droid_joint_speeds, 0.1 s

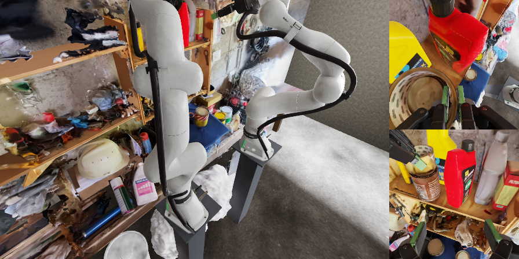R joints 13 -70 -3 -134 10 128 -11, 309 -230 745, 84 34 -42, 38 -93 0, 85. L joints -19 0 -17 -61 -11 93 18, 447 -76 750, 31 -46 -83, -81 -58 1, 12. Camera -425 614 976, 54 -52 -66, -69 -72 0

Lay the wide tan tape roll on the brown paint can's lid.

[0.00, 0.00, 0.00, 0.00, 0.00, 0.00, 0.00, 0.00, 0.02, -0.13, 0.02, -0.28, -0.07, 0.16, 0.05, 1.00]
